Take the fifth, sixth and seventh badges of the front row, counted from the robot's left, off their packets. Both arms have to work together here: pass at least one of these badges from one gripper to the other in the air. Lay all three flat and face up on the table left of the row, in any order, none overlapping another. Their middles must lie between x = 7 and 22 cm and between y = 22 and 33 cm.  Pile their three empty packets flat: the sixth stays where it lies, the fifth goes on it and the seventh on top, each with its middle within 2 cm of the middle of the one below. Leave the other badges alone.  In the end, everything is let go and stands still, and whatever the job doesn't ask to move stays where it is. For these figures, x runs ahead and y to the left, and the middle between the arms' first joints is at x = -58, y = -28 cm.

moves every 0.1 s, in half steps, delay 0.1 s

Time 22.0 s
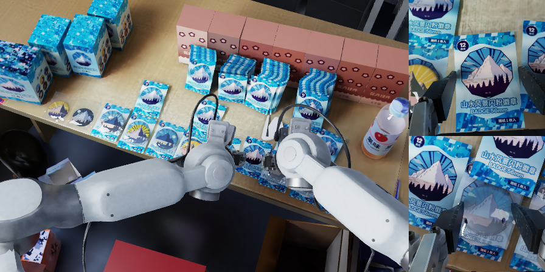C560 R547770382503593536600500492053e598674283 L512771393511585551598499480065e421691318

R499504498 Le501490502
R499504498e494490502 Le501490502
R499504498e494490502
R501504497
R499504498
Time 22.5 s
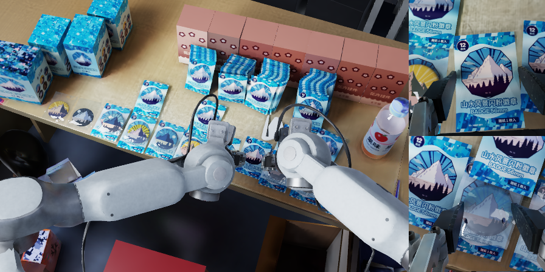C560 R547770382503593536600500492053e598673283 L512771393511585551598499480065e421690319

R499504498
R499504498
R499504498
R499504498
R499504498
R499504498
R499504498
R499504498
R503504497
R507504496 L500500500
R509502495 L500496500
R509502495 L500494500
R507502496 L500490500
R505500496e496486501 L500486500
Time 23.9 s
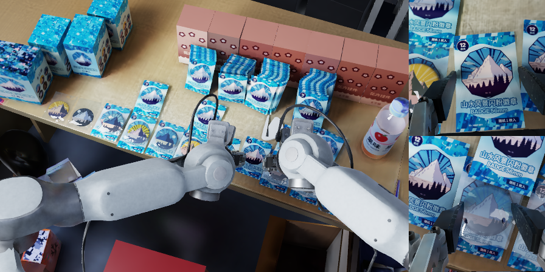C560 R548770382502593536600500492053e599673283 L512771393511585551598499480065e421689319

R506500498e494484502 L501482502
R504500499 L502478506
R502498499 L505476509
R502496499 L505474509
R500482500505490503490 L526474508501506497490
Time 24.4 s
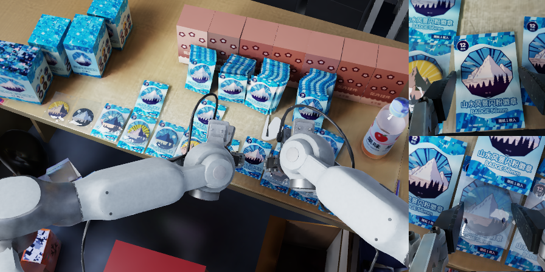C560 R548770381503594535600500492053e600671282 L512771392510586550598500480065e422688319

R501468502511480509490 L548474505503512497490
R513446502520466516490 L574476507503518497490
R521432499526454521490e580458429 L586482505504522499490
R530428496528452522490e574458423 L568488509504516499490
R536432494528452522490 L545498508503510497490
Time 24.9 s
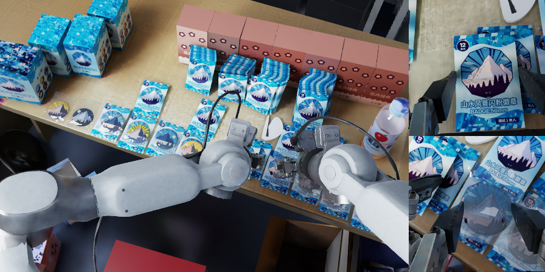C560 R550761380479586546597512522053e612667272 L526769390517586547594500466065e428688321

R532448496521464518490 L521502512e515486506
R530460501516476511490 L507506508e510484505
R510470505510486505490e501472491 L501498508502500499514
R509482508e491466503 L500496506500500500509
R501484508 L500496506500500500506
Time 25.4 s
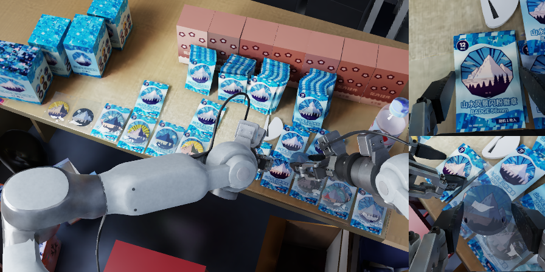C560 R556753378458576549586518547054e620664262 L530771391520586548593499463070e431686322

R501486508 L504492505
R501486508 L504492505
R498486507 L504492505
R497488505 L504494505
R497494503 L502494506
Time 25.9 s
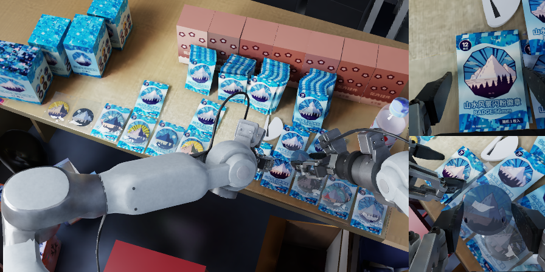C560 R556752379458576549586517547054e620662262 L530771391520586547593499463074e431686322

R499496503 L501494504
L501494504
L501496502
L501496502
hold
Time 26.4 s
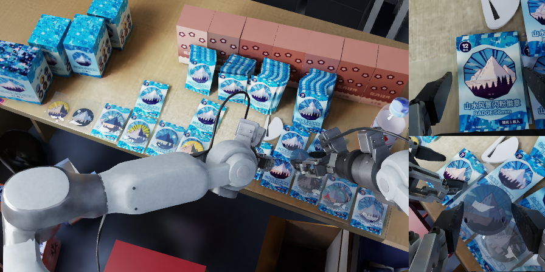C560 R556752379458576549586517548054e619661262 L530771391520586547593499463074e431686322

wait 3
L500488500506506500500
L502476499512512498500
L514460479522526497494
L526450458530538494494
L537454435534544493495
L541462427534544495500
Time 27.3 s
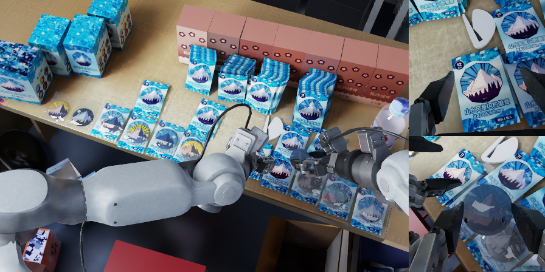C560 R556751379458576549586517548054e619661262 L533760389533574559583506445069e423683320

L543468420534546495500
L543466425534546495500
L544472441532542496500
L553472455532542496500
L541488482525530498500
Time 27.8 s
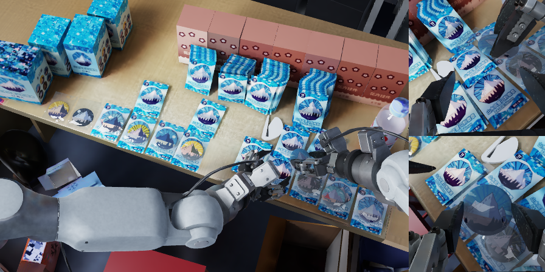C560 R556751379458576549586517548054e619661262 L546749374561550561557525422068e414681316

L525502504515518499500
L510506511506508500500
L500506506
L500506500
L499504498
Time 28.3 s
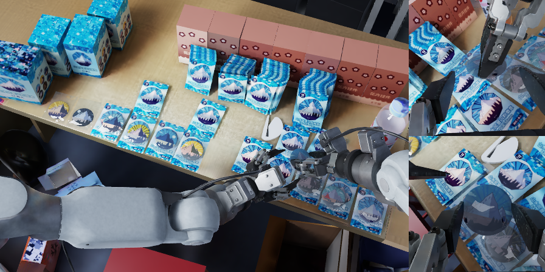C560 R556751379458576549586517548054e619661262 L550748374569544558547533418068e415681317

L499504498
L499504498
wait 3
L511506507
L520510515
L527516523
L530518528
L525516525
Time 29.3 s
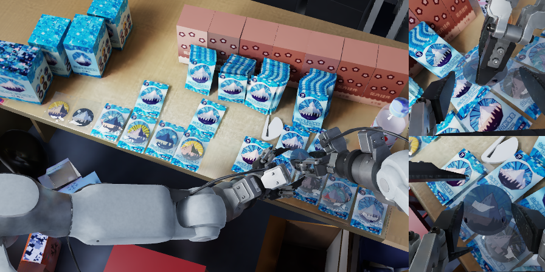C560 R556751379458576549586517548054e619661262 L555750376569544557547533418068e419682318

L519512519
L508506512500498500473
L503502503500498500473
L501500502499500498481
L500500500499500498487
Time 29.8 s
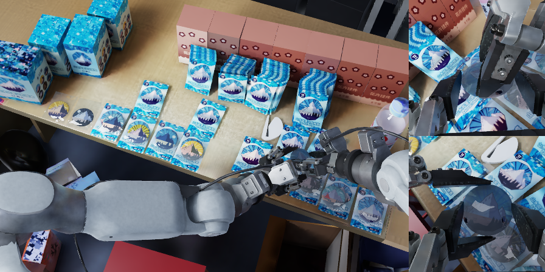C560 R556751379458576549586517548054e619661262 L558752379569544558547533418054e423684320

L500500500500500500487
L498500501500498500487
hold
hold
hold
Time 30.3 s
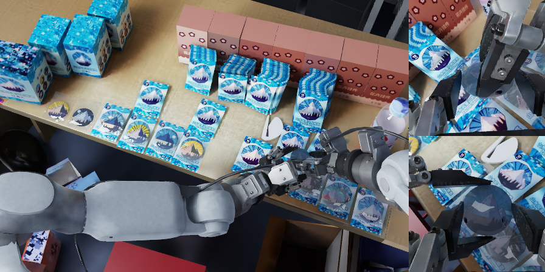C560 R556751379458576550586517548054e619661262 L558752379569544558548533418054e423684320

hold
R499500498500500500514
R499500498500500500512
R499498498500500500509
R504496499e494480502
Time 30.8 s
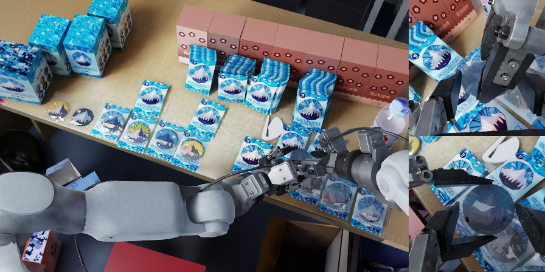C560 R556751379458576549586517548063e619661262 L558752379569544558548533419054e423684320

R507482496e494470496
R512472492
R510472492 L489498491500498500490
R510482492 L474494485499494498490
R503494497498504501508 L438492485498488494490
